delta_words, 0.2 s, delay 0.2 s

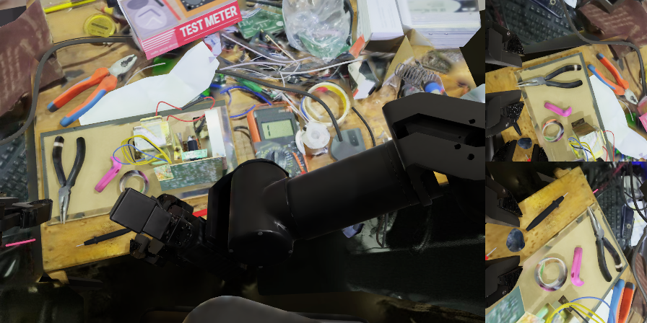R -172 799 126, -54 80 27, 44 0 90, 42. L -336 677 138, 6 93 37, 99 0 -15, 34. Camera 814, 0 96 29, 100 0 0

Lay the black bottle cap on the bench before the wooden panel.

R up 6 near 2 tipaway 0 open 3 L tipaway 0 open 1
